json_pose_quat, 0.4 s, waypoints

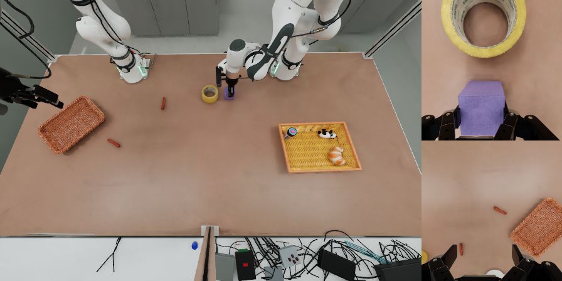R 532 -519 467, -8 3 -100, -3 -100 -2, 89. L 179 139 43, -1 0 -100, -100 -2 1, 59. Camera 822 25 938, -33 -1 -94, 0 100 -1
{"right": {"position": [0.532, -0.519, 0.467], "rotation": [0.013, -0.999, 0.016, 0.038], "gripper": 0.089}, "left": {"position": [0.179, 0.139, 0.043], "rotation": [0.006, 0.715, -0.699, -0.003], "gripper": 0.059}}

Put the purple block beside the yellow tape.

{"left": {"position": [0.179, 0.141, 0.045], "rotation": [0.002, 0.715, -0.699, -0.002], "gripper": 0.074}}
